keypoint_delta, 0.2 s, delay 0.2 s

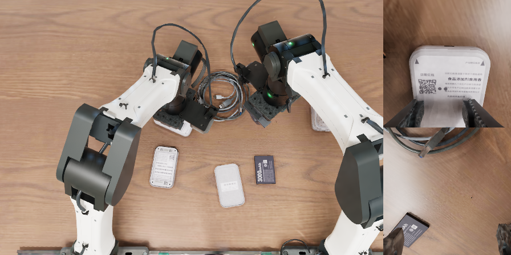R 165 783 312, 1 100 -2, 75 1 66, 77. L -52 858 326, 1 100 2, -43 2 -90, 30. Camera 890, -2 95 33, 100 2 0

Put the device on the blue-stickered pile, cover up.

R500500500497500497503500503 L470457486524504511487495529
